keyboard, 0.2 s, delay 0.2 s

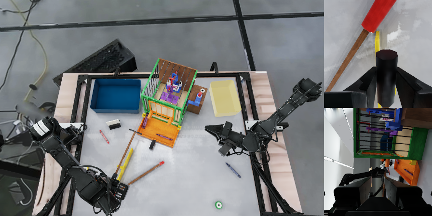R 187 835 268, -90 15 42, 17 98 1, 26. L -233 944 57, 7 99 14, -93 1 37, 20. Camera 1026, -1 92 40, 100 1 0

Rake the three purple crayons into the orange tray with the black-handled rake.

L> a15 f28 s4 x20
